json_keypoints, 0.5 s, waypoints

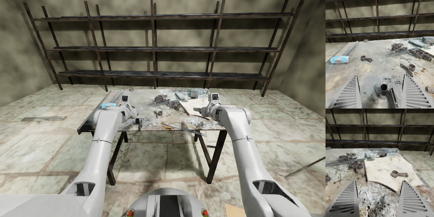R 513 -245 140, 89 -2 -45, -2 -100 1, 119. L 512 224 133, 89 -1 -46, -2 -100 -3, 119. Base. Camera -237 26 589, 86 0 -51, 0 -100 -1
{"right": {"points": [405.9, -241.6, 193.5, 514.7, -175.0, 139.1, 511.5, -314.2, 140.3]}, "left": {"points": [404.8, 224.6, 187.6, 510.0, 154.2, 131.2, 513.2, 292.9, 134.8]}, "base": [0.0, 0.0, 0.000]}

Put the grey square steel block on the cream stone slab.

{"right": {"points": [405.9, -241.6, 193.5, 514.8, -175.0, 139.2, 511.5, -314.2, 140.4]}, "left": {"points": [404.5, 224.6, 187.5, 509.8, 154.1, 131.1, 513.0, 292.9, 134.7]}, "base": [24.4, -1.3, 0.000]}
